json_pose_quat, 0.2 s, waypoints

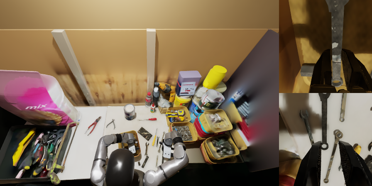R 204 -263 119, -18 2 -98, 17 99 -1, 22. L 262 -1 16, 1 -1 -100, -27 96 -1, 13. Camera -50 -61 1051, 66 0 -75, 3 -100 2
{"right": {"position": [0.204, -0.263, 0.119], "rotation": [0.093, -0.084, -0.992, -0.004], "gripper": 0.022}, "left": {"position": [0.262, -0.001, 0.016], "rotation": [0.003, -0.139, 0.990, -0.003], "gripper": 0.013}}

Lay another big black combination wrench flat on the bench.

{"right": {"position": [0.204, -0.263, 0.118], "rotation": [0.093, -0.085, -0.992, -0.004], "gripper": 0.021}, "left": {"position": [0.260, -0.001, 0.031], "rotation": [0.000, -0.135, 0.991, -0.003], "gripper": 0.001}}
